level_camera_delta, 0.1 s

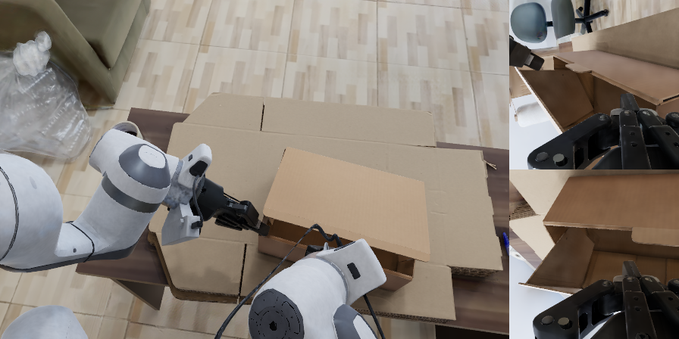R 176 723 200, 45 78 43, -86 25 45, 0. L 16 764 266, 81 52 -25, -50 85 16, 0. Camera 966, 0 89 46, 100 0 0

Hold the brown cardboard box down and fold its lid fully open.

R506504507500500500500 L500523498500500502499
